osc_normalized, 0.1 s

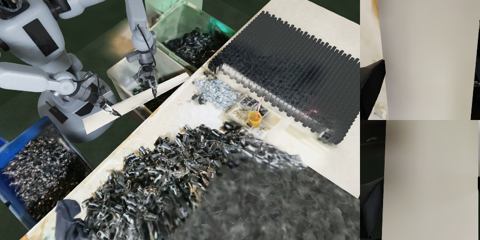R 530 32 54, 40 37 -84, 91 -26 33, 78. L 585 224 54, 29 -24 -93, -90 26 -34, 78. Camera 1152 -195 1095, -30 34 -89, 75 66 0

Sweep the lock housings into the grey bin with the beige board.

[0.097, -0.031, -0.005, 0.009, 0.016, 0.043, 0.24, 0.067, -0.024, 0.000, 0.010, 0.021, 0.038, 0.25]
